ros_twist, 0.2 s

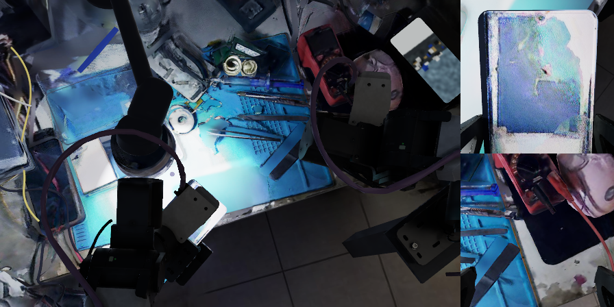R 216 -234 113, 41 -30 -86, -63 -77 -3, 89. L 243 84 80, 12 -31 -94, -97 -23 -5, 79. Camera 141 52 875, 19 -14 -97, -58 -82 0

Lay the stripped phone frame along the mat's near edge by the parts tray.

right_twist: {linear: {x: 0.000, y: 0.000, z: 0.000}, angular: {x: 0.00, y: 0.00, z: 0.00}}
right_gripper: {position: 0.090}
left_twist: {linear: {x: 0.060, y: 0.092, z: -0.009}, angular: {x: 0.03, y: -0.01, z: -0.67}}
left_gripper: {position: 0.068}
